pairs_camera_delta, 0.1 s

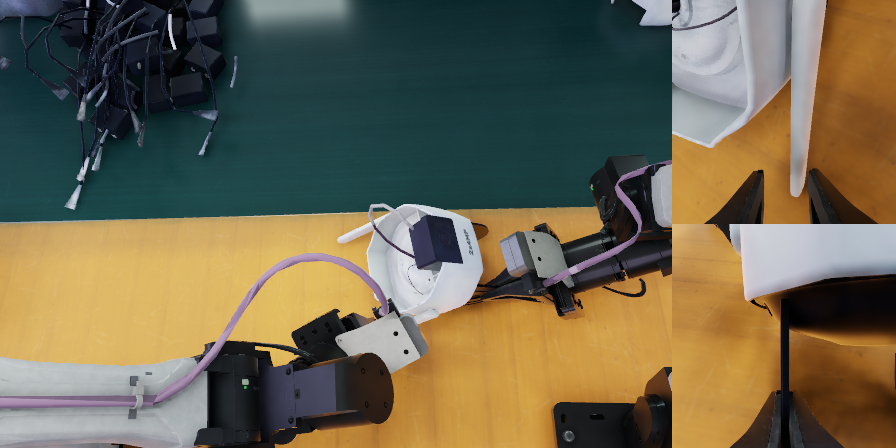R 186 82 650, -83 34 45, -16 -90 40, 3. L 43 130 637, 52 -20 83, 49 87 -10, 23. Camera 690, -11 -37 -92

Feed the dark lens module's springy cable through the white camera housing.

R: position x=+0 y=-4 z=+2 rotation rx=+0.9 ry=-0.5 rz=+0.8 grip=-3 | L: position x=-27 y=+3 z=-16 rotation rx=-5.9 ry=-2.2 rz=-1.5 grip=+1
